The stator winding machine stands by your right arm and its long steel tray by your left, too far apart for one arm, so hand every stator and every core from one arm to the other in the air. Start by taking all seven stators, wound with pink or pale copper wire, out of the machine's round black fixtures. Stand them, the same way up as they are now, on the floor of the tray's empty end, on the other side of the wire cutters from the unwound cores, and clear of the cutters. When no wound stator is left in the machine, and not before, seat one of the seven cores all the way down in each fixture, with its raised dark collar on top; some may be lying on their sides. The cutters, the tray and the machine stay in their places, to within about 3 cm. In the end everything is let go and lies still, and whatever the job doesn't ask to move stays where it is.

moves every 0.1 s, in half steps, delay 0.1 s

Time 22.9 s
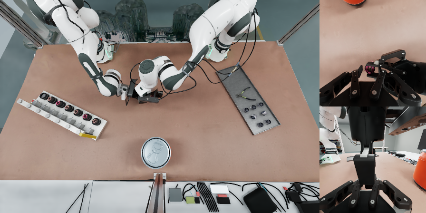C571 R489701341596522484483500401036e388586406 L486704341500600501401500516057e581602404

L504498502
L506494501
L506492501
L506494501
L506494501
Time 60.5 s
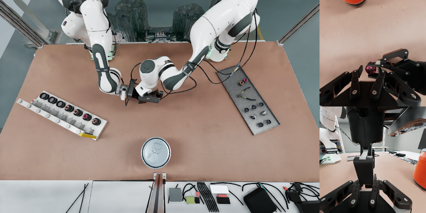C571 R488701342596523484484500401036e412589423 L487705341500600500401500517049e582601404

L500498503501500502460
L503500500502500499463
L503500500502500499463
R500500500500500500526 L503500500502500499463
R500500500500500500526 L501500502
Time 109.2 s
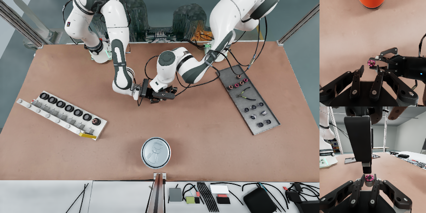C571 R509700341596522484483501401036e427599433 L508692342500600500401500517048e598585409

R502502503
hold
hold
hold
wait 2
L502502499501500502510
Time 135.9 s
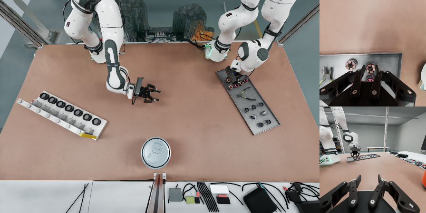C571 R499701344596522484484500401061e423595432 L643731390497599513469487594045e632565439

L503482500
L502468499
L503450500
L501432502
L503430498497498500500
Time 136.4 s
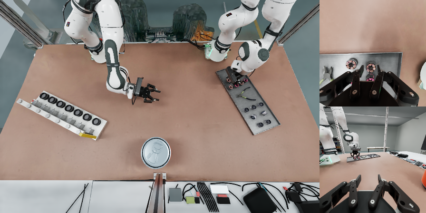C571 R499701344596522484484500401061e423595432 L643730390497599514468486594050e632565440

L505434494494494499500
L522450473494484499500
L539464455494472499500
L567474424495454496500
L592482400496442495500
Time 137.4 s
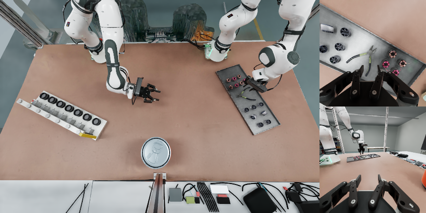C571 R499701344596522484484500401061e423595432 L671719363499600504423497564050e638567435

L614500368499432498500
L596496382497440500500
L582494393498446501500
L555494418497460502500
L534490436498470504500
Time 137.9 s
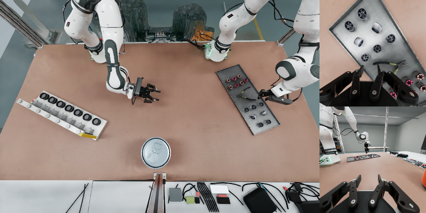C571 R499701344596522484484500401061e423595432 L693720342502600501404501528050e649575419

L510490457499480506500
L495486474499488506500
L485484481498492507500
L480484487498496507500
L480482490498496507500
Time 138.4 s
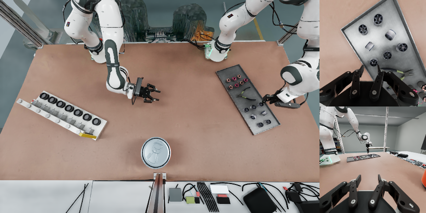C571 R499701344596522484484500401061e423595432 L699721336502600501402502518050e651578415

L478484491499498506500
L478484491499498506500
L481484492
L484486495
L489488498
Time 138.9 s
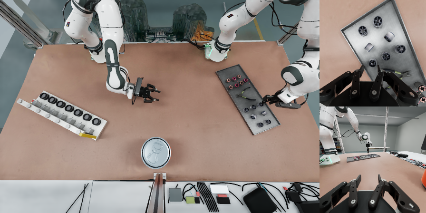C571 R499701344596522484484500401061e423595432 L697720335500600501401500516050e651578414

L494490502
L498492504
L499496506
L499498506
L499502506
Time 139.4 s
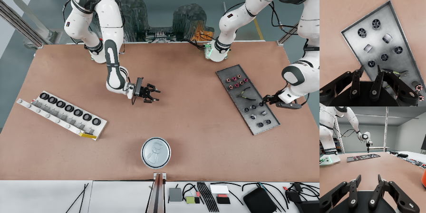C571 R499701344596522484484500401061e423595432 L696718334500600501401500517050e650578415

L500502507
L500502507
L501502504
hold
hold
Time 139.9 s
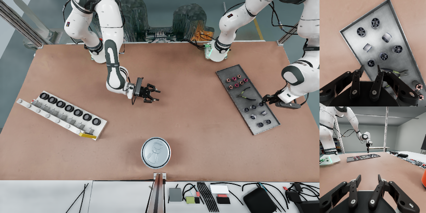C571 R499701344596522484484500401061e423595432 L696719335500600501402499517050e650578415

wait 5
L502502499
L503506500
L503518500
L503532500
L503546500
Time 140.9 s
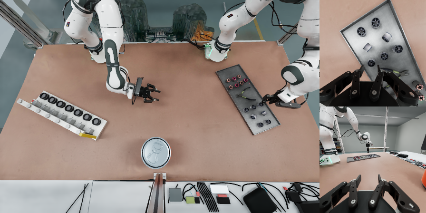C571 R499701344596522484484500401061e423595432 L696719335500600500402500517050e650578415

L503558498
L504562495
L502560493
L504550492
L504542492
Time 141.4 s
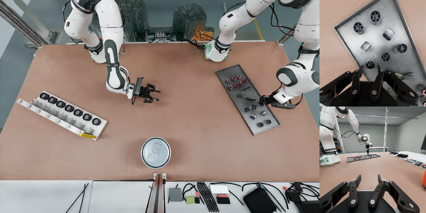C571 R499701344596522484484500401061e423595432 L696726337500600500402500517050e652580412

L504534492
L506530491
L506526491
L504524489
L504520489
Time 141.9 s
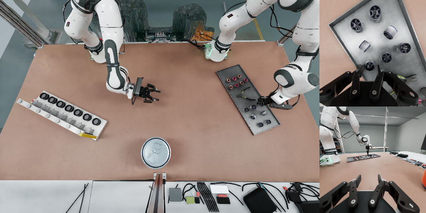C571 R499701344596522484484500401061e423595432 L696730337500600500401500517050e653582411

L504518489
L504516489
L504516489
L504516489
L504512489
L503508490
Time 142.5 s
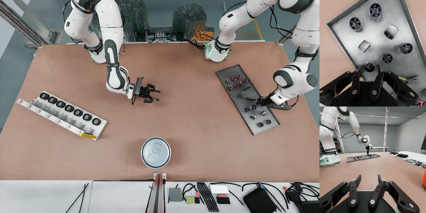C571 R499701344596522484484500401061e423595432 L696731337500600501401500517050e653582410

L502502493
hold
L498496501
L497496502
L497496502
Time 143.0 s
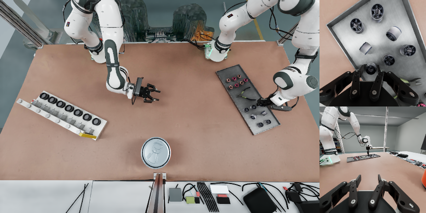C571 R499701344596522484484500401061e423595432 L697733335500600501402500517050e654584408

L497496502
L497496502
L497496502
L497496502
L497496502
L497496502
L497496502
L497496502
L498496504
L498496504
L498496504
L498498504
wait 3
L500500503500500500460
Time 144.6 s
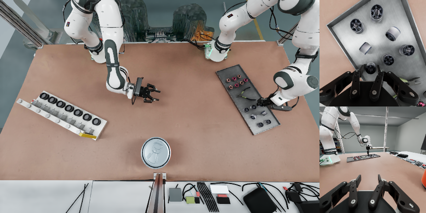C571 R499701344596522484484500401061e423595432 L696732335500600501402500517050e654584408

R501500502 L498500501500500500460
L500498500500500500460
R500498500 L500498500500500500464
R500498500 L500498500500500500464
R502500499 L502496499500500500463
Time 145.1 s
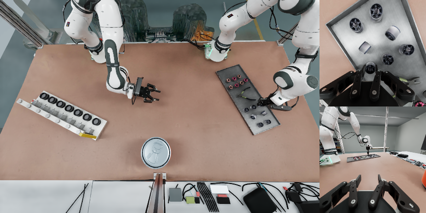C571 R499701344596522484484500401061e423595432 L696732336500600501402500517036e654583409

R506500501 L502480499
R508500501 L500468500
R516500501 L494450499
R522500499 L490438500
R528500497 L462442503
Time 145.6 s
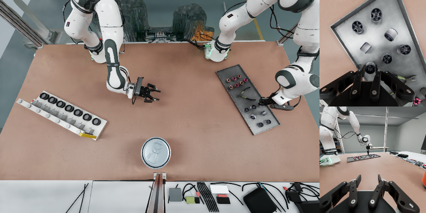C571 R500700345596522484484500401061e423594432 L696728335500600501402499517036e653581411

R532500496 L438452504
R535502493 L393466508
R535502493 L359476509
R537502492 L332480510
R536504491 L322478507
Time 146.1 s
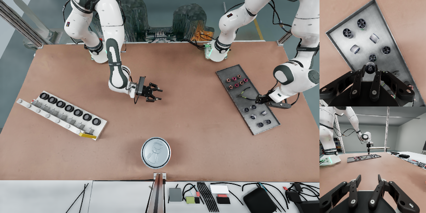C571 R503700345596522485485500401061e423594432 L680720336498600501402498519036e646575417

R537506489 L322476507496494495490
R537508489 L329476507496494495490
R537510489 L332476507496496495490
R539512488 L334476506496496495490
R539514488 L334476503496496495490
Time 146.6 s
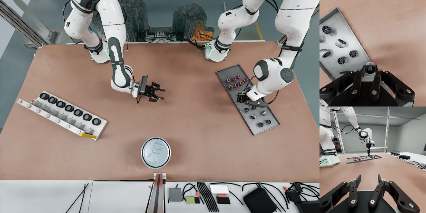C571 R508699346596522485484499401061e424595433 L644716338497600502402497519036e635570423

R539516488 L333476502496496495490
R540518487 L332476500496496495490
R540520487 L330476501496496495490
R542522489 L330476501498494494490
R542524489 L330476498498494494490
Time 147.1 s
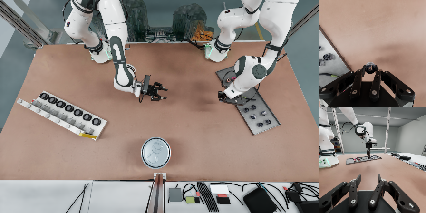C571 R512697346596521484484498401061e424595434 L610713340497600501402497519036e626568427

R543526487 L331474493498496494490
R543528487 L329474487498496494490
R543528487 L328476482
R543528487 L324482480
R543526487 L323490476
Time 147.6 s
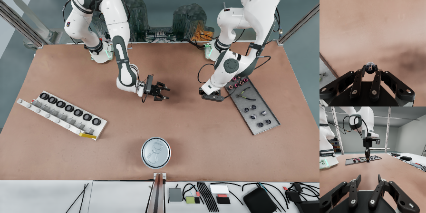C571 R517697346596522484484498401061e425596434 L577707344498600501402498519036e619569428

R543526487 L323496476
R542526489 L339502474
R540526490 L355506472
R544528489 L389508469
R548528486 L415510467
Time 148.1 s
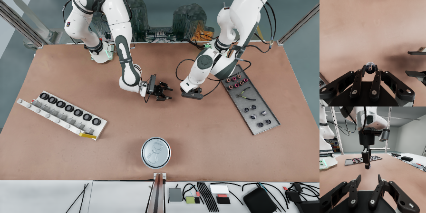C571 R521697346596522484484498401061e427598434 L549703346499600501402498519036e612571423

R559528485e528546491 L446512468
R567528482e530550490 L466512468498496497490
R573528480 L481512472498496497490
R572528476506502501500 L486512475498494497490
R566530475506502501500 L487510477498496497490
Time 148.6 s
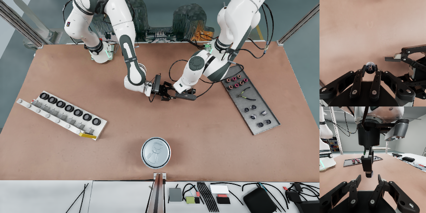C571 R530697345596522484484498401061e428600434 L539703345498600502402498519036e609574419

R560532477506502498500 L487510477498496497490
R547532479506502498500 L487510477498496497490
R537534482 L489512478498496497490
R525534483 L489510486
R521530484e512534483 L492508493
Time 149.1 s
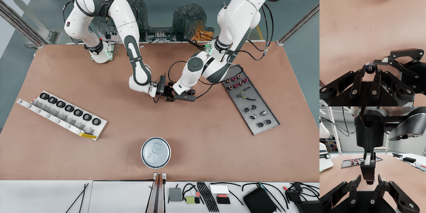C571 R536697344596523484484498401061e431604434 L538703343499600501402499518036e608575418

R518528487e512532483 L498502497
R516528488
R514526489 L506494501
R513526490 L507496500
R514526492 L507496502
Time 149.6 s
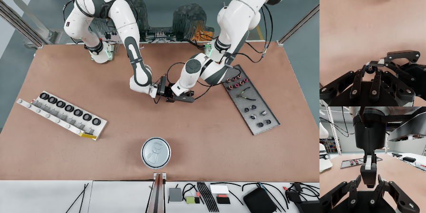C571 R537698343596522483483499401061e431605432 L537705342499600501402499517036e607577415

R511522494 L507496502
R508514497 L505496504
R503504498 L505496504
R500496497 L505496504
R497490500 L505496504
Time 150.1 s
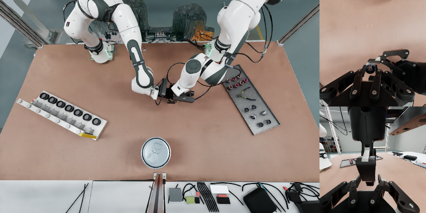C571 R539702342596523484483500401061e433609431 L537705341499600501401499517036e607577416

R496490501 L504496505
R496492501 L504498505
R495492504 L504500505
R495492504 L502502503
R495492504
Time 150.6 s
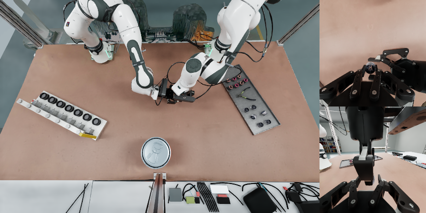C571 R539702342596523484483500401061e433609431 L537704342500600500401500517036e607576416

R496494505
R496494505
R496496505
R496498505
R496500505
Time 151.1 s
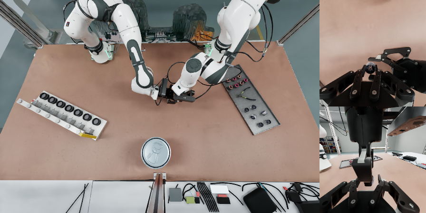C571 R539701341596522483483500401061e432609431 L538704342500600501401500517036e608576416

R496502505
R498502504
R501502504
hold
hold
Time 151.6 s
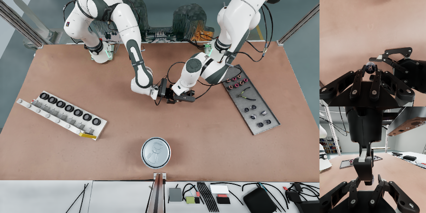C571 R539701342596522483483501401061e432608431 L538704342500600501401500517036e608576416

hold
hold
hold
hold
R499500498498500501460
R499500498498500501460
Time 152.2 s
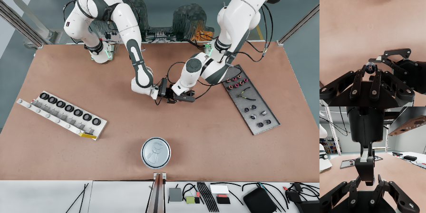C571 R539701342596522484483501401061e432608432 L538704342500600500401500517036e608576416

R499500498498500501460
R500500500498500501460
R501500502498498501465
R501500502498498501465
R501500502498498501465 L500500500500500500514
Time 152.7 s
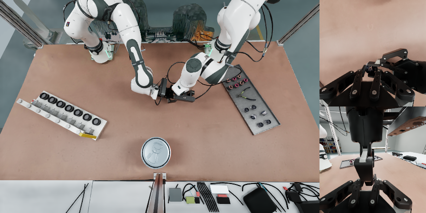C571 R539701342596522483483501401036e432608432 L538704342500600500402500517036e608576416

L500500500500500500514
L500500500500500500514
L500498500500500500508
R500506500 L500490500
R499510498 L500480500
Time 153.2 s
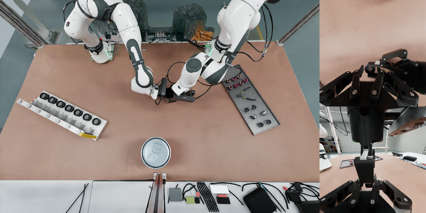C571 R539700342596522484483500401036e432608432 L538704342500600500402500517050e608576417

R499514498 L500464500
R499520498 L501450502
R499520498 L506448505
R499518498e496506485 L510452507
R486516495502502499490e492498483 L536470508
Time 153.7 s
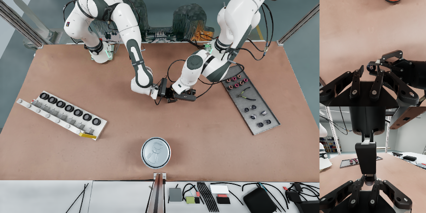C571 R539701342596523484483500401036e432608432 L538700340500600498401500517049e608575419

R473514491502504499490 L562488506506500501500
R434510480502510499490 L608508503506500501500
R401502469503516498490 L644520504506500501500
R364490463502522496490 L671524503
R337476458502526493490 L679522504
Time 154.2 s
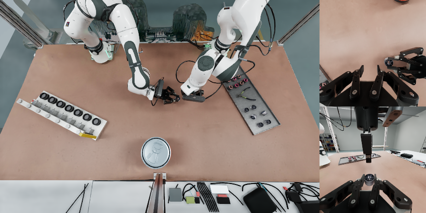C571 R530705340595526480480499402036e431606431 L553698338501600500401501517049e613572422

R320468456501530492490e431416482 L683520506
R315466458500532490490e427416483 L679520507
R316466459500532490490 L674520508
R319466460500532490490 L672522508
R320468458498532491490 L668522506
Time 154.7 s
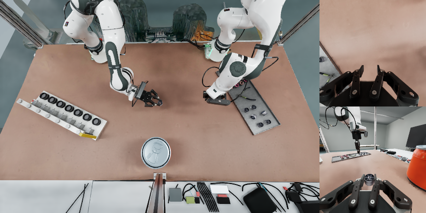C571 R496705331590526465464499407036e421595428 L589704335501600500401501516049e621569427

R322472457498534491490 L668522503
R323476456497534490490 L667522501
R324478453496532491490 L666524500
R324480450496532491490 L664524498
R323480446497532492490 L662528495
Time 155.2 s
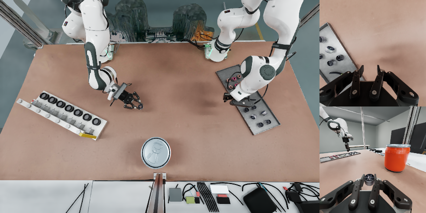C571 R462704324582526449447500415036e412588425 L624708334501600500401501516049e628568427

R324482448495532494490 L660534492
R324484448495532494490 L662540488
R326486449495530494490e471502465 L658542483
R324490448494530495490e475510461 L656542474
R326496446494530495490 L639540472
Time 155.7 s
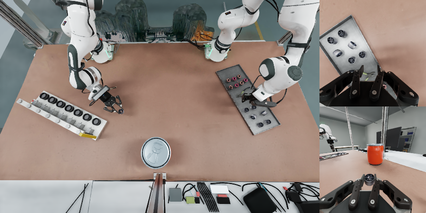C571 R427704316571525434432500427036e406586419 L658712334502600500401502516049e636570424

R325506445495528496490 L623538470
R329514444498526497490 L588532473
R332518442498526497490 L563528477
R356522446499522496490 L533522480
R377522450499518496490 L513516485
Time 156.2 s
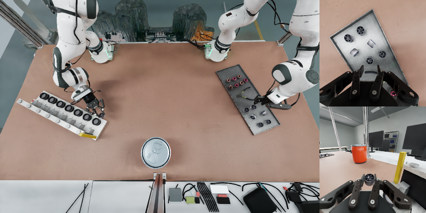C571 R395705309557524422419499441036e400588411 L680716332502600500401502516049e643574417

R413528455499512496490 L502512489
R440534458498510497490 L498510491
R465540464499506498490 L497510492
R482544466 L498510494
R490540470 L498510497
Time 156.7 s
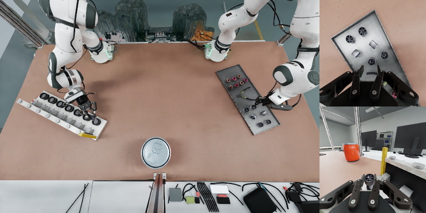C571 R381709306552524418416499446036e398594404 L681717331501600499401501517049e644575416

R491536469498502494490 L499508498
R490524470498504494490 L499504498
R485516471498504494490e492526473
R487508472498504494490e489520478
R487504472498504494490 L497496500
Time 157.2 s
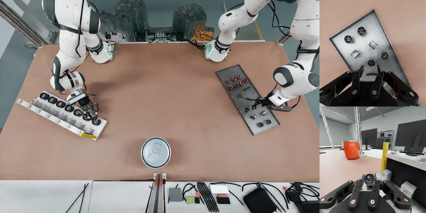C571 R381714306552525418416499446036e400598401 L681718330500600500401500517049e645576414

R488502474496504495490 L496498501
R489502476496504495490 L497498502
R491502479496504495490
R493504485
R497506492
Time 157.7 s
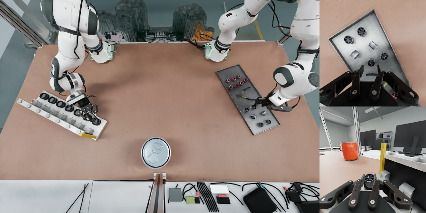C571 R380714303551522417415500447036e398599400 L681718330499600500401499517049e645576414

R498506497
hold
hold
hold
R501496502
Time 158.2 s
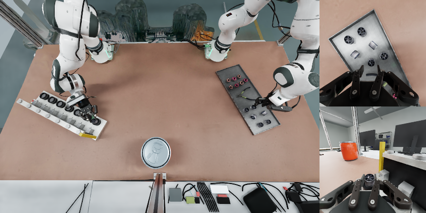C571 R379715302551522417415500448036e399601399 L681718330499600500401499517049e645576414

R501496502
R501496502
R501496502
R501496502
R501496502
R501496502
R501496502
R501496502
R501496502
R501496502
R501496502
R501496502
R501496502
R501496502
R498496501
R498496501
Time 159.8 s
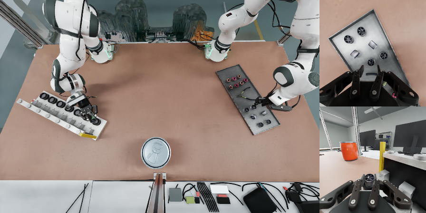C571 R380715302551522417415500447036e399601399 L681718331499600500401499517049e645576415

hold
hold
hold
hold
hold
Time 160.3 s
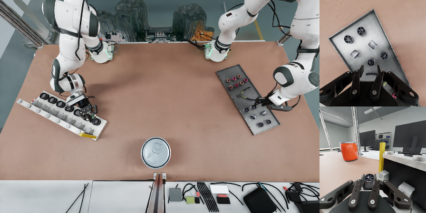C571 R380715302551522417415500448036e399600399 L681718331499600500401499517049e645576415

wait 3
R500502500 L500502497
L502506496
R498506501 L502518496
R498510501 L504532495
R498514501 L504548495
R498518501 L502560493
R500518500 L502564493
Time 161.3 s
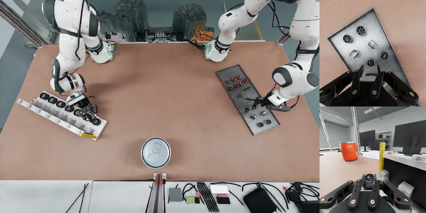C571 R379715303551522417415500448036e399600399 L680720331500600500401500517049e645577414

R500520500 L502560493
R499524498 L504548492
R499526498 L504538492
R498532497 L506530491
R495536496 L506526491
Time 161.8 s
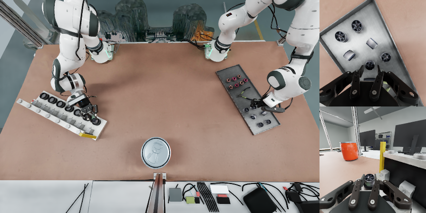C571 R380715303551522417415501448036e399600399 L680728332500600501401499517049e647580409

R495538496e492526476 L506522491
R492536496e489526476 L504520489
R491532494 L504518489
R491532494 L504514489
R492532496 L504514489
